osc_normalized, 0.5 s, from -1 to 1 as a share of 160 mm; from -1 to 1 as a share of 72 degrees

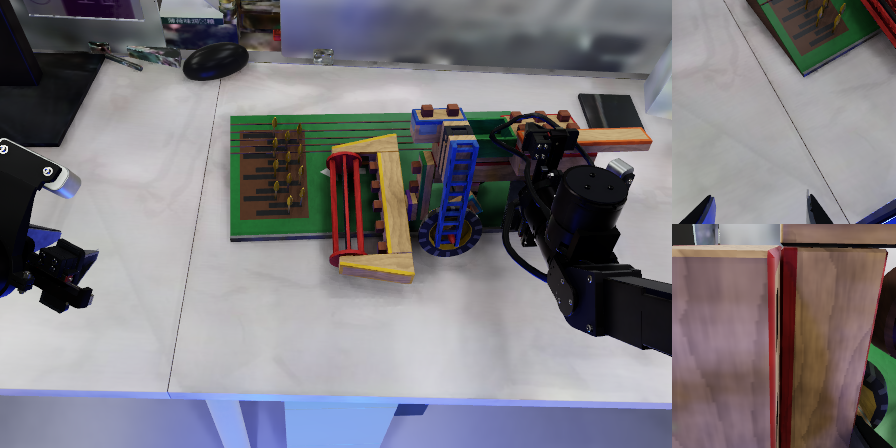R 512 -227 144, 97 9 -23, -23 -5 -97, 79. L 283 264 202, 65 -28 -71, -40 -92 -1, 44. Camera -10 8 700, 57 0 -82, 7 -100 5

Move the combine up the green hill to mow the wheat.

[0.157, 0.038, -0.078, 0.001, -0.012, 0.013, 0.11, 0.000, 0.000, 0.000, 0.000, 0.000, 0.000, -0.01]
